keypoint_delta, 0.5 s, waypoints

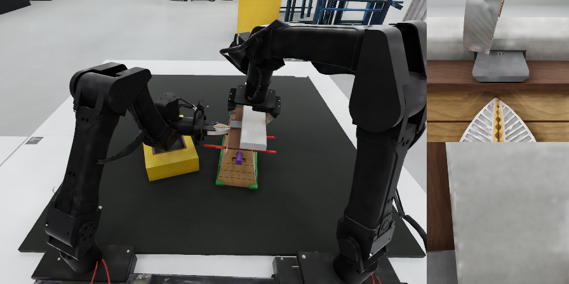R 108 381 555, 0 96 27, 98 5 -19, 90. L 38 427 557, 99 0 -13, -13 -1 -99, 0. Camera 563, 0 65 76, 100 0 0

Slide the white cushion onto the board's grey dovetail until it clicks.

R484500503490497500499504500 L502499498500500500500500500
